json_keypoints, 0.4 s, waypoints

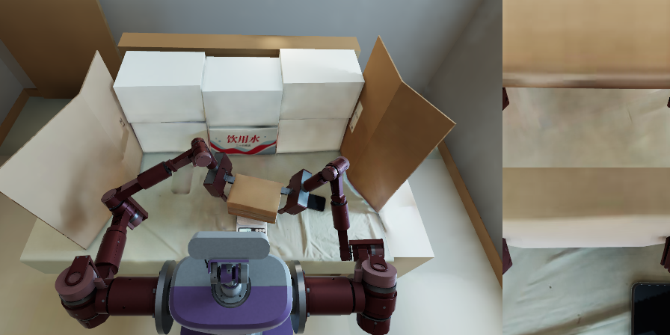R 422 -191 138, 11 43 -90, 97 -24 0, 92. L 480 35 131, -9 -34 -93, -97 24 1, 92. Camera -154 -27 1245, 56 -3 -83, -1 -100 3
{"right": {"points": [409.5, -242.3, 245.2, 368.0, -176.9, 137.8, 476.3, -204.3, 137.5]}, "left": {"points": [491.1, 76.0, 243.2, 425.6, 48.4, 131.5, 534.3, 21.4, 130.6]}}

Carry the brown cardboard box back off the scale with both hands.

{"right": {"points": [424.0, -245.1, 254.5, 382.4, -178.8, 147.8, 490.8, -206.5, 146.9]}, "left": {"points": [504.4, 70.4, 256.9, 439.7, 42.3, 144.9, 548.3, 15.8, 144.6]}}
